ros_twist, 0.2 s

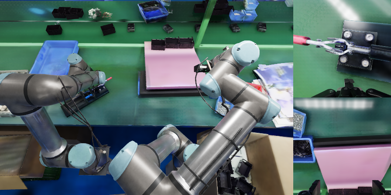R 375 -333 424, 48 3 -88, -1 100 3, 87. L 578 355 43, 16 -14 -98, -71 67 -21, 0. Camera -122 -46 1039, 49 1 -87, 1 -100 0

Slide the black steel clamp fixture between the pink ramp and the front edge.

right_twist: {linear: {x: 0.000, y: 0.000, z: 0.000}, angular: {x: 0.00, y: 0.00, z: 0.00}}
right_gripper: {position: 0.087}
left_twist: {linear: {x: -0.041, y: -0.041, z: -0.008}, angular: {x: -0.03, y: -0.01, z: -0.33}}
left_gripper: {position: 0.000}
